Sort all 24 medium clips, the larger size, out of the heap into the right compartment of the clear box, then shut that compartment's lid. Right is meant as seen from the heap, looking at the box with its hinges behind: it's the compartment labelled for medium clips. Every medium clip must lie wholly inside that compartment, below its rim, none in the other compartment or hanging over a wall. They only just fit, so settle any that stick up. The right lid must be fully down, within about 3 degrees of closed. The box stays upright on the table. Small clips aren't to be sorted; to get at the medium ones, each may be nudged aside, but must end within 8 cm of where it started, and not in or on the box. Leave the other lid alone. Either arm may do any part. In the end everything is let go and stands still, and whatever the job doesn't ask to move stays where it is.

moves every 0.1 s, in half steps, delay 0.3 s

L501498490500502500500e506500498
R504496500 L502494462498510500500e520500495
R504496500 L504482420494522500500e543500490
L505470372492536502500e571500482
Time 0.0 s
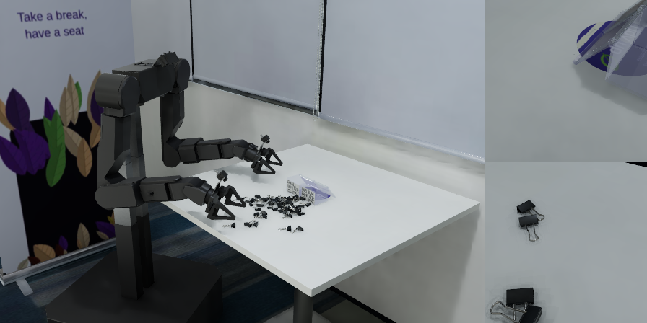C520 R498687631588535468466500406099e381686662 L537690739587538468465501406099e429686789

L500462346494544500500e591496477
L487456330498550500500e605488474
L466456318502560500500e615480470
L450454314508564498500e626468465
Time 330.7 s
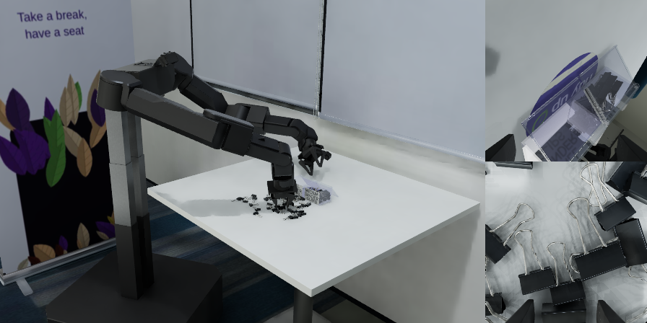C520 R535702670504596529600495503036e477611644 L574690732513556418550425456060e499646801

R500502496498500498484
R502502494498500498484
R502502496500500498492
R498502496
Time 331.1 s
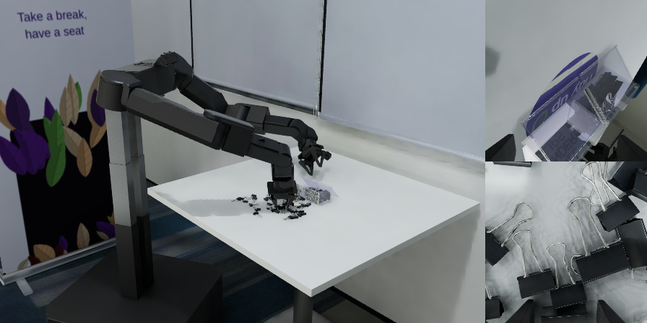C520 R535702670503596529600495503032e477612645 L574690732513556418550425456060e499646801

R498502496
R498502496
R498502496498500500506
R498502496
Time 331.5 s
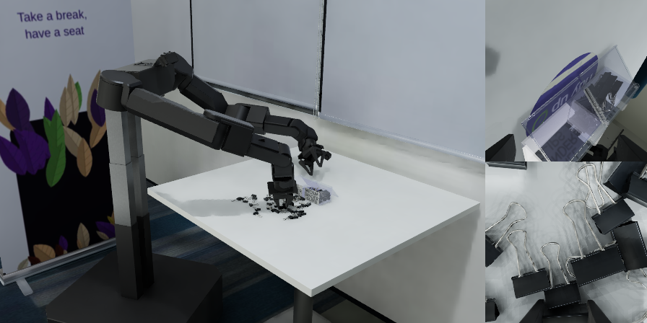C520 R536702671505596529600494503024e477612645 L574690732513556418550425456060e499646801

hold
hold
hold
R498490494
R498480492
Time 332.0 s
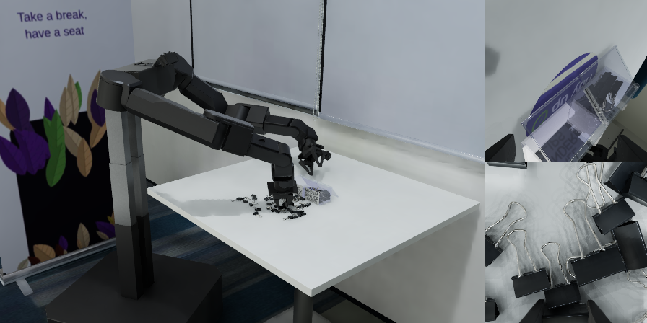C520 R536702671505596528600494504024e477612644 L574690732513556418550425456060e499646801

R499450484
R503422480
R513398489
R520390499504500494500
R515432511504498496500
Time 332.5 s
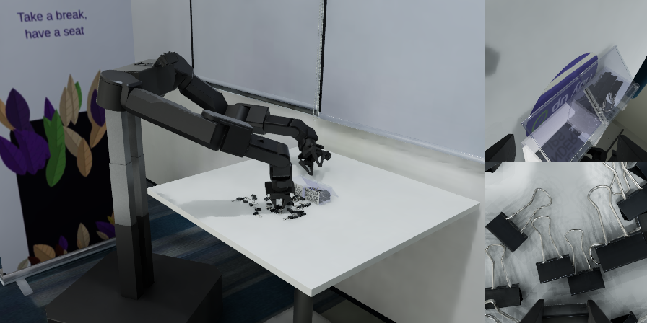C520 R533700668501596526600498503024e476610641 L574690732513556418550425456060e499646801

R509472510
R504488506
R504490508
R504490506
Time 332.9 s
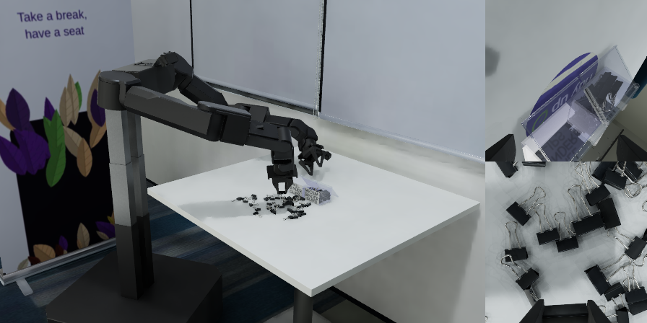C520 R535685666504596527600495503024e474602635 L574690732513556418550425456060e499646801

R504492506
R504492506
R504494504
R502496504
hold
R525494511503490486500
R547492517505478474500
R553488525502476472500
R558484533500474470500
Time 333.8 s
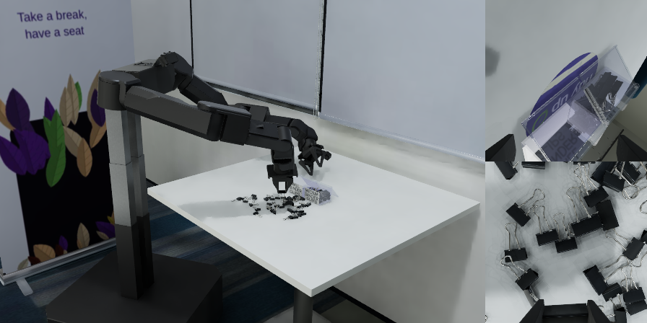C520 R536685667505596528600493504024e474602635 L574690732513556418550425456060e499646801

R558484529498474470500
R553490519496476472500
R555492515494478470500
R559490511494480468500
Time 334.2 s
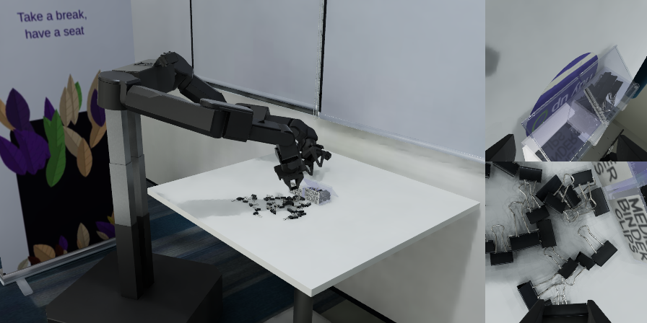C520 R547683672521592535594471520024e476601639 L574690732513556418550425456060e499646801

R553490509494482472500
R544496506493486478500
R536500506493490480500
R520502501495496490500
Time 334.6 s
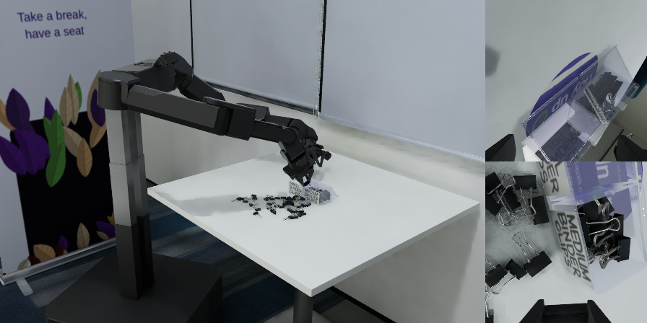C520 R558681677535585539580451535024e478600644 L574690732513556418550425456060e499646801

R512510499496496496500
R516514499494496494500
R514518505496498494500
R510518505496498496500
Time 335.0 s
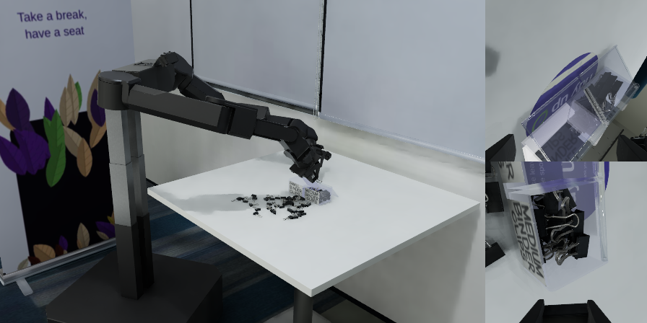C520 R565678678542581540571443541024e480601648 L574690732513556418550425456060e499646801

R510518499496498496500
R512516499496498496500
R512516501496498496500
R508514502
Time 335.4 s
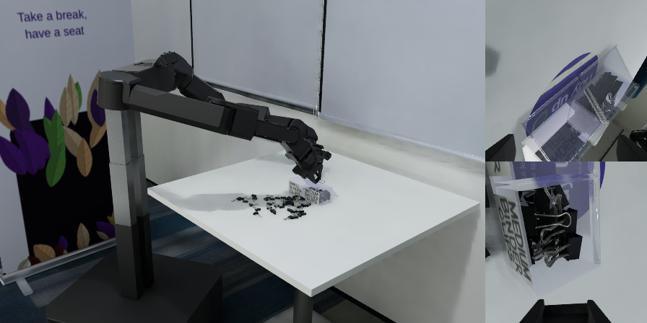C520 R568679680545580540567440544024e481602651 L574690732513556418550425456060e499646801

R502512498
R500510494
R500508494
R500508496
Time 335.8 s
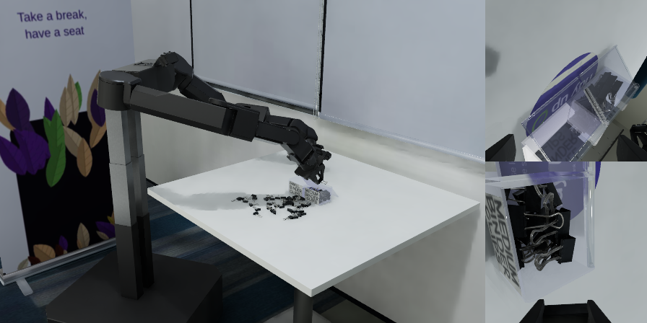C520 R570680681546579540566439545024e481604654 L574690732513556418550425456060e499646801

R500508496
R500508498
R498506500
R500502500
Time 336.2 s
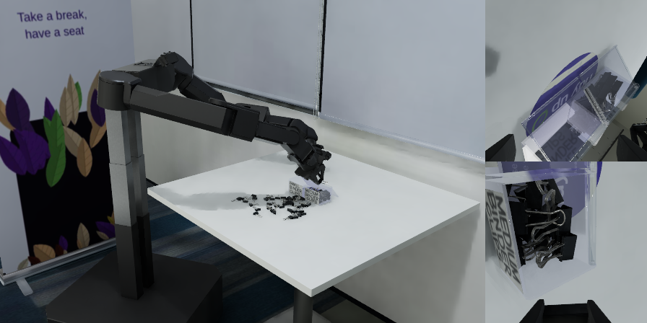C520 R570681680546579540566439545024e481604655 L574690732513556418550425456060e499646801

hold
hold
R487504525496500504500
R477508547490502509500
